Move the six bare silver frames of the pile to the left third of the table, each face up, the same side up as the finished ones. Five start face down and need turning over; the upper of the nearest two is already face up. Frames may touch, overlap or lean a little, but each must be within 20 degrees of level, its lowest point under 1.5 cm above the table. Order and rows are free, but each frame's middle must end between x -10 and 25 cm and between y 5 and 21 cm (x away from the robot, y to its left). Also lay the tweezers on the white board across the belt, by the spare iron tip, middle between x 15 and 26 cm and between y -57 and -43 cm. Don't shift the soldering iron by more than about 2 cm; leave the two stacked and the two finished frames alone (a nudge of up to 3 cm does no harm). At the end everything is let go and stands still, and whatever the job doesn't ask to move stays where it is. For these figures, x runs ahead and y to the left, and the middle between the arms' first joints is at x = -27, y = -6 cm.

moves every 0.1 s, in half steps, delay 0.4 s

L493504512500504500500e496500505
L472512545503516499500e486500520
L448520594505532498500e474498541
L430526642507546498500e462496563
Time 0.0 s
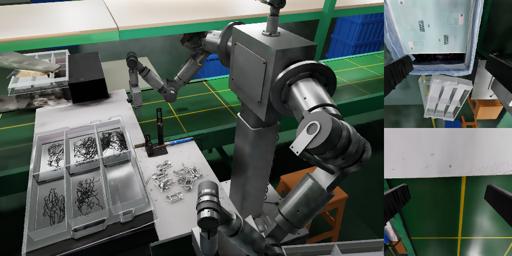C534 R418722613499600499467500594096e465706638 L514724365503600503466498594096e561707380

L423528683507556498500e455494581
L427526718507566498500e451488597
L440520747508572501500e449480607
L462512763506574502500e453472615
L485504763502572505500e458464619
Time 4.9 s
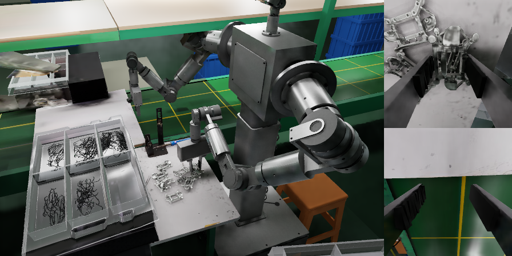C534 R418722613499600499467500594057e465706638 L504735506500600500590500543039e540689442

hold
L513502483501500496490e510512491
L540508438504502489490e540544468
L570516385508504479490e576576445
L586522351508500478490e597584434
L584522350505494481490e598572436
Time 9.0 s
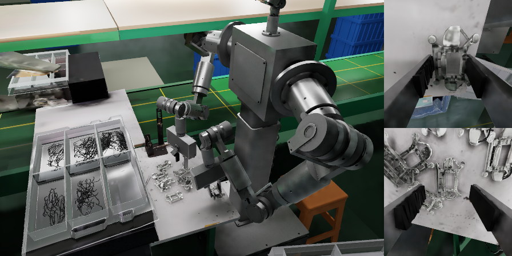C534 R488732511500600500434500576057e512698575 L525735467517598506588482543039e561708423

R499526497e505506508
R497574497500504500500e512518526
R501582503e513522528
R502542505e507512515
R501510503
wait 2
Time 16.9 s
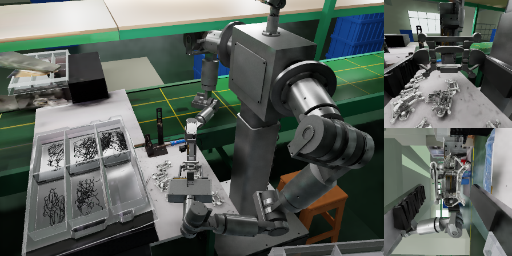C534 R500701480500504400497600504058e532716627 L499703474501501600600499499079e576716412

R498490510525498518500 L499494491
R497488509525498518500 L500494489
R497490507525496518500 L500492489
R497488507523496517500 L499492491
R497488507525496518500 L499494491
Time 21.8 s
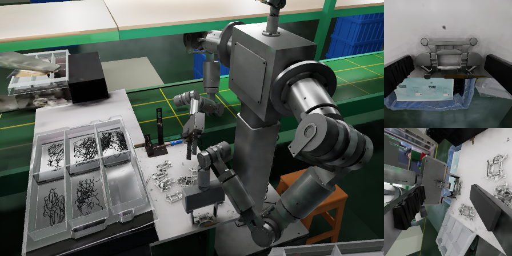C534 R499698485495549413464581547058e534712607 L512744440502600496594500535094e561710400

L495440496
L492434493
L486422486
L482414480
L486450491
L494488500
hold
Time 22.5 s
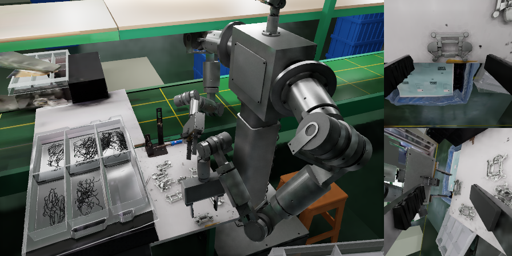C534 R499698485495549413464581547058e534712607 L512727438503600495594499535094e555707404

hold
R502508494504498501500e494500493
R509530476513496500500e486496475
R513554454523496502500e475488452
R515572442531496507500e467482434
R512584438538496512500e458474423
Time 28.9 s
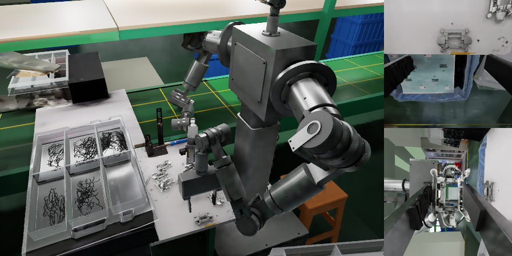C534 R500703476499501400500600501039e490717631 L510721437502600496594500535094e550704406

hold
L496498511507506503500
L490494522515512506500
L489492524517514506500
L494496517511510504500
L494496517511508504500
L492494522517512506500
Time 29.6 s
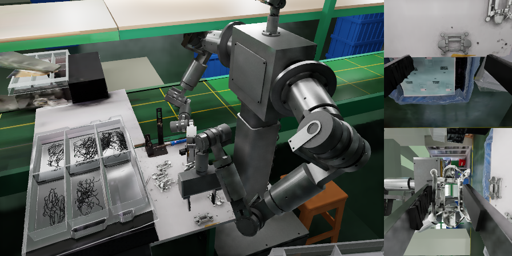C534 R500703476500501400501600501039e486716632 L509721439500600502595500531094e550705406

L491492524516514508500
L494496515511510506500
L494496517513510505500
L489494524519512507500
L489494524519512507500
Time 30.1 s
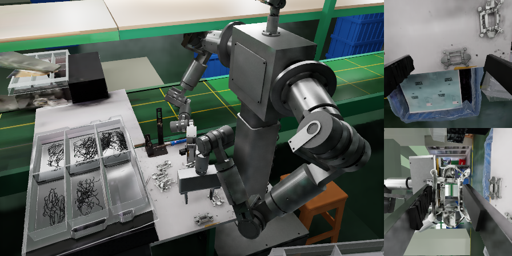C534 R500703476500501400501600501039e486716632 L506719445495599516598502520094e552705404

L492494522525514507500
L491492524532516506500e530516499
L492494522533514504500e532516506
L491494524535512504500
L493494523535506503500
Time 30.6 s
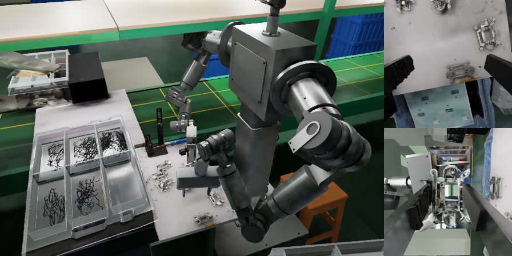C534 R500703476500501400501600501039e486716632 L504717451491593534599506509094e555707401

L496494522535500503500
L496494522538498501500
L498494523539496499500
L499494521536492501500
L501496520533488502500
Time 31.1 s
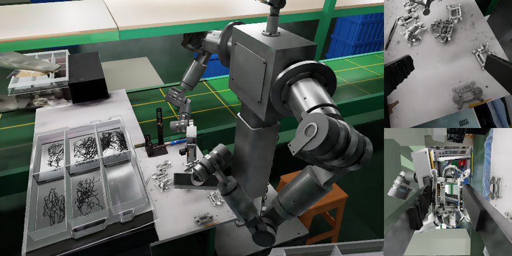C534 R500703476500501400501600501039e486716632 L501714458491576564600508503094e565712401

L504500512519492501500
L504500512517490500500e542510531
L501494515525484503500e559510541
L504498512519490501500
L505500510517492500500
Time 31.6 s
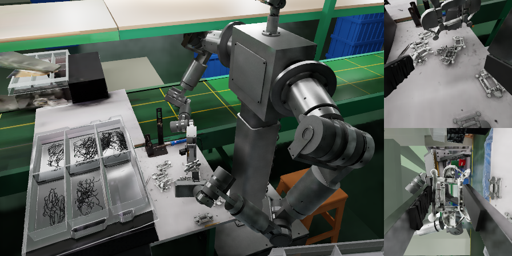C534 R500703476500501400501600501039e486716632 L501713463486554583599507513094e579716405

L501496513521488501500
L503498514521488501500
L505498510518486503500
L505498510516486504500
L505498510515488506500
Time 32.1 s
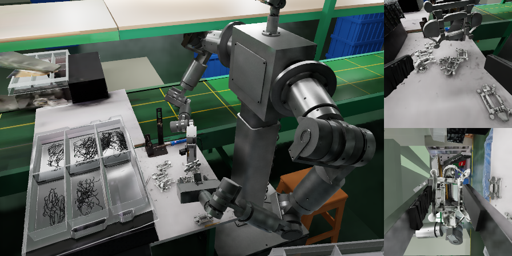C534 R500703476500501400501600501039e486716632 L501711466475537589597505525094e591717413

L505498508511488504500
L506500507510490502500
L504500506512492502500e537496505
L502500505509492503500e536496501
L504502506507492503500
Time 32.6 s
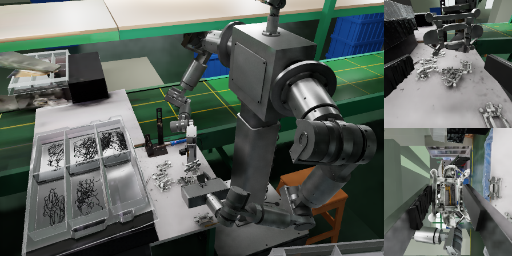C534 R500703476500501400501600501039e486716632 L501711469462523590592504538094e603717421

L504500506508492501500
L502500505508494501500
L500500504506496502500e522498487
L501500503504494501500e523498483
L505502504506494502500
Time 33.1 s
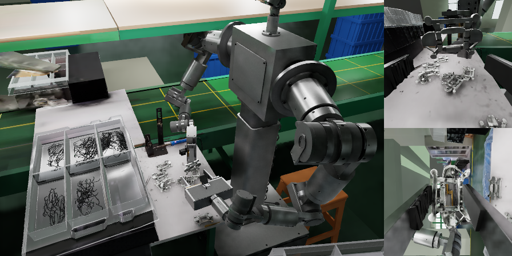C534 R500703476500501400501600501039e486716632 L502710470455514588589502545094e612716424

L504498506507494503500
L502498505507494503500
L502500505507494503500e522496491
L502500505508494501500e525496486
L505502504506496502500
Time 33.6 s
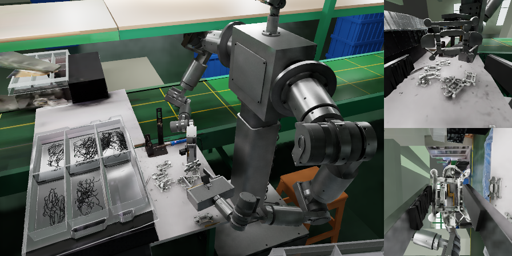C534 R500703476500501400501600501039e486716632 L502710471450507586586501550094e618715424

L503500503506496502500
hold
Le505500491
Le504500489
hold
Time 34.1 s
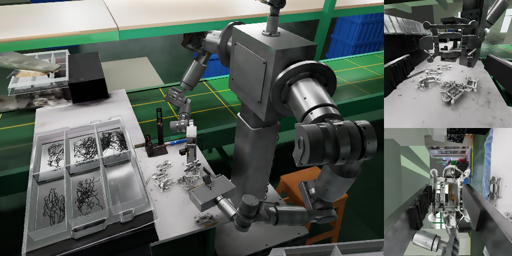C534 R500703476500501400501600501039e486716632 L502709472445500584584499555094e622714425

hold
hold
L497494509500498500500
L490488520500496500500
L490486522502494501500
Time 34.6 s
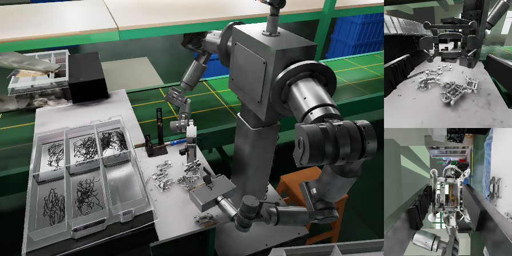C534 R500703476500501400501600501039e486716632 L502709472445500583583499555094e623713425

L490486520e508498496
L494490517500496500500e507502481
L499496508
hold
L500500500500500500475
L500500500500500500475
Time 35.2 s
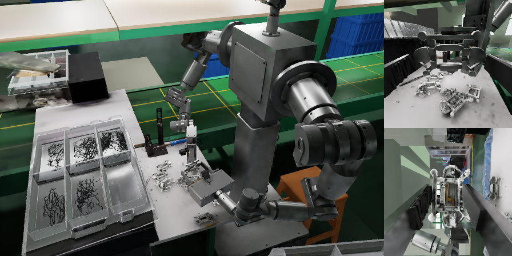C534 R500703476500501400501600501039e486716632 L500706477441499581581499559094e624713427

L500500500500502500489
L500500500500502500489
L501500503500500500489
R498500499500500500520
R498500499500500500520
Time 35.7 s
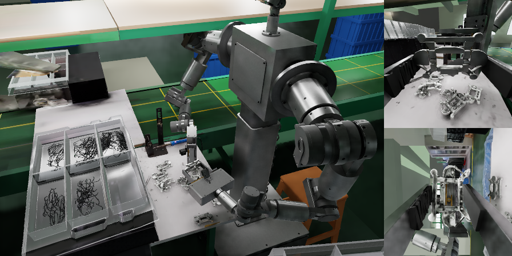C534 R500703476501501400501600501039e486716632 L500706477441499581581499559080e625712426

R500500500499500502508
hold
hold
hold
R499490515 L509490488
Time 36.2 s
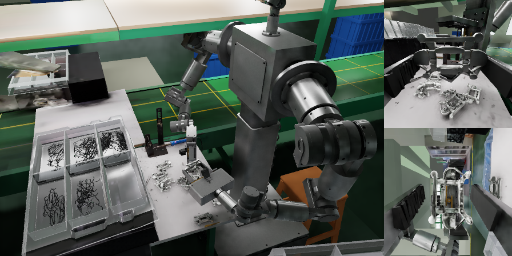C534 R500703476500500400501600500058e486716632 L500706477441499581581499559080e625713426

R500480528 L515480476
R498486523509500510500 L511486481
R498494512520502520500 L506492489
R498492510521500525500 L505494491e508502473
R501490509521498525500 L505494491e509502471
R499490508521498525500 L507494492
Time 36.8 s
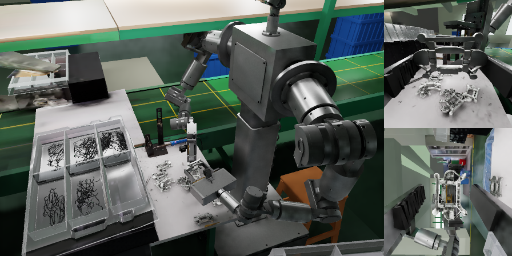C534 R500701480501504400497600504058e486716633 L502703474441499581581499559080e626712424

R499488508521498523500e499498468 L505492491
R499490508521496523500e497496463 L505494491
R499490508519494522500 L505494491
R499490508521494523500 L505494491
R499490508521494523500 L505494491
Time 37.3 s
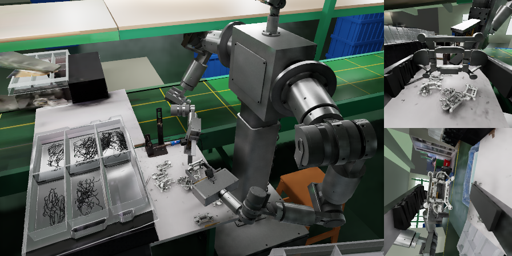C534 R500700483498528404472592527058e485715627 L504701472441499581581499559080e628713420

R501488503510496514500 L504496495
R501492498
hold
hold
hold
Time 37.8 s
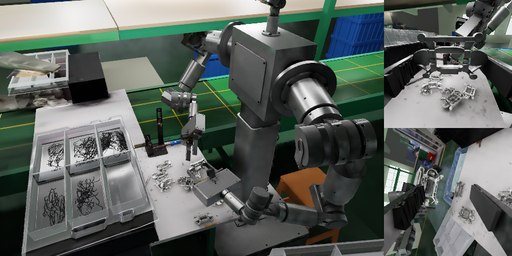C534 R499698485496542409456581539058e481713618 L505700470441499581581499559080e629712419

R500502500502498501500e497498497
R499508502510496508500e491494484
R498514506518492515500e487488467
R500514511525486520500e482482457
R499514519529484526500e479476447
R497512525532482529500e477472442
R497508531534478528500e477468440
